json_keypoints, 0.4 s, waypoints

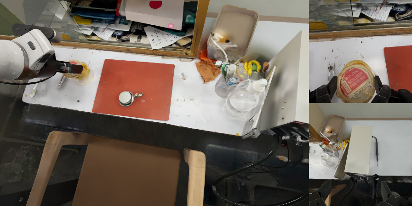R 343 -529 380, 47 0 -88, -2 -100 -2, 89. L 503 181 70, 42 -2 -91, -6 -100 0, 70. Camera 269 -209 594, 27 15 -95, 17 -98 -10
{"right": {"points": [286.3, -529.9, 486.3, 343.9, -475.0, 381.3, 341.6, -583.9, 379.6]}, "left": {"points": [453.0, 184.0, 178.6, 500.4, 136.5, 69.5, 505.8, 226.2, 69.8]}}

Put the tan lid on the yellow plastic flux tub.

{"left": {"points": [468.8, 185.2, 150.0, 517.2, 156.9, 41.0, 520.5, 206.8, 41.0]}}
